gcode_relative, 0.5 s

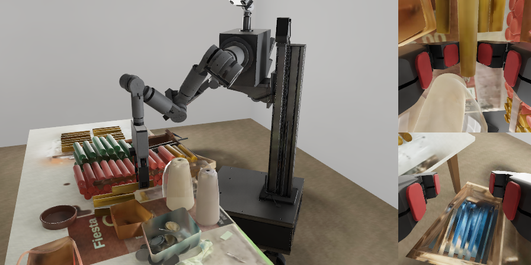R 707 -427 75, 75 -3 -66, -4 -100 0, 106. L 361 597 86, 0 0 -100, 57 -82 0, 6. Base. Head 44 48. Camera -380 1856 863, 33 -88 -34, -93 -36 0

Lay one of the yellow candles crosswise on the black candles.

T2 G91 G1 X3.5 Y2.8 Z27.1 A-0.2 B0.2 C-1.4 S0.0
